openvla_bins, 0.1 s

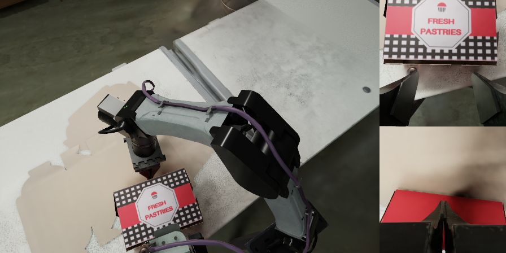R -110 129 657, -11 55 82, 93 -23 28, 0. L -40 252 521, -28 -47 83, 94 -31 15, 78. Camera 685, 0 -46 -89

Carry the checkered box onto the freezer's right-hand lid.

128 128 128 128 128 128 0 128 128 130 127 128 128 228
